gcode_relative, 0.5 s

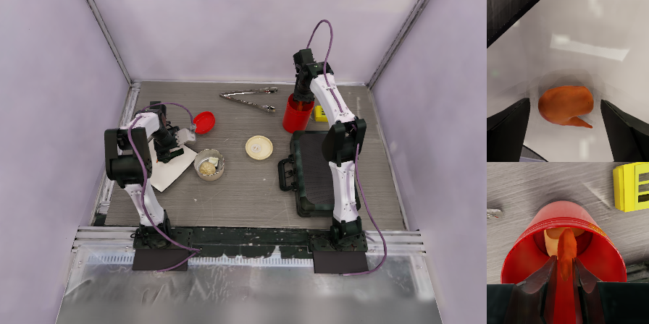R 525 -200 141, 48 -14 -87, -22 -97 4, 14. L 341 342 29, 9 -14 -99, -96 -27 -5, 68. Camera -198 39 981, 47 -1 -88, 1 -100 1

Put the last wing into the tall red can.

T1 G91 G1 X7.3 Y-1.2 Z-17.3 A0.1 B0.3 C-0.1 S0.0
T2 G91 G1 X-0.4 Y-0.1 Z0.3 A0.2 B0.1 C0.2 S68.3
